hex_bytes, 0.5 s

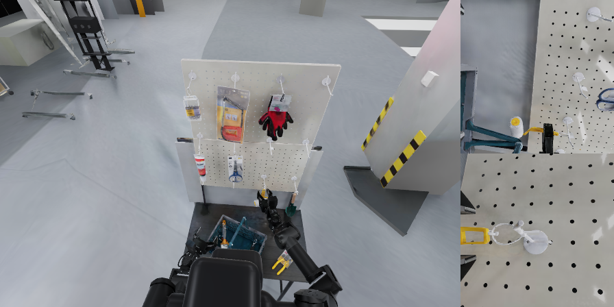R 196 1084 751, -17 9 98, 98 0 17, 45. L -111 1204 570, 50 -3 86, 86 -12 -50, 107. Camera 1406, 0 71 70, 100 0 0

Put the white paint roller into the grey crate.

80181780A806802804A9B800800800800800800000
